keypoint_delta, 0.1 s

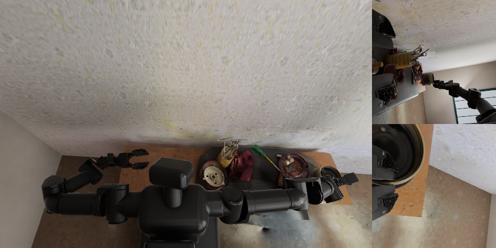R 920 1245 292, 69 71 15, 21 1 -98, 9. L -227 1103 413, 99 5 11, 10 17 -98, 41. Camera 1398, 0 86 51, 100 0 0

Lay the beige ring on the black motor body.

R503504499503500489499499507 L500500500500501496500499504
